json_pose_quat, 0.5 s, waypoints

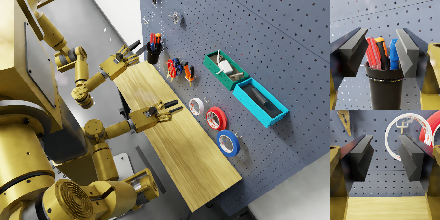R 464 -57 218, 99 13 -11, 13 -99 0, 30. L 411 272 332, 92 37 16, 39 -90 -17, 33. Camera 198 -560 984, 22 54 -82, 93 -38 0
{"right": {"position": [0.464, -0.057, 0.218], "rotation": [0.045, -0.744, -0.049, -0.665], "gripper": 0.030}, "left": {"position": [0.411, 0.272, 0.332], "rotation": [0.210, -0.644, -0.067, -0.732], "gripper": 0.033}}

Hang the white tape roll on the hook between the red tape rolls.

{"right": {"position": [0.459, -0.057, 0.223], "rotation": [0.046, -0.744, -0.049, -0.665]}, "left": {"gripper": 0.034}}
